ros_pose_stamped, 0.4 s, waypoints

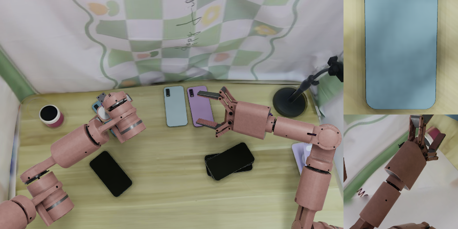R 461 -74 217, 35 89 -28, -63 0 -78, 79. L 506 197 57, 27 22 -94, 65 -76 1, 81. Camera 144 -2 1015, 35 0 -94, 0 -100 0
right_pose: {position: {x: 0.4612, y: -0.0742, z: 0.2173}, orientation: {x: -0.703, y: 0.382, z: 0.076, w: 0.595}}
right_gripper: {position: 0.0789}
left_pose: {position: {x: 0.5060, y: 0.1970, z: 0.0571}, orientation: {x: -0.924, y: -0.341, z: -0.164, w: 0.056}}
left_gripper: {position: 0.0807}

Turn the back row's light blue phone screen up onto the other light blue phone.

right_pose: {position: {x: 0.4613, y: -0.0745, z: 0.2172}, orientation: {x: -0.704, y: 0.382, z: 0.076, w: 0.594}}
right_gripper: {position: 0.0814}
left_pose: {position: {x: 0.5233, y: 0.2099, z: 0.0090}, orientation: {x: -0.925, y: -0.337, z: -0.163, w: 0.061}}
left_gripper: {position: 0.0814}
